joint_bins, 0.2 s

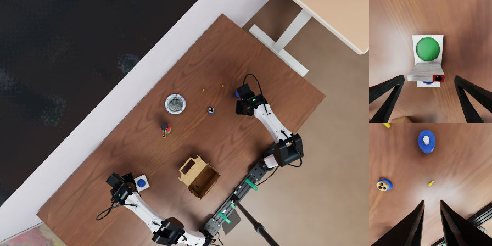R joints -22 99 72 -61 2 31, 289 -383 110, 3 -6 -100, -82 -57 1, 30. L joints 4 132 116 -70 -7 -60, 462 313 89, 6 13 -99, 90 -43 0, 91. Camera 358 -5 1345, 10 -9 -99, -75 -66 -1

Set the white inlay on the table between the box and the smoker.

128 128 128 128 128 128 80 128 127 125 131 128 128 207
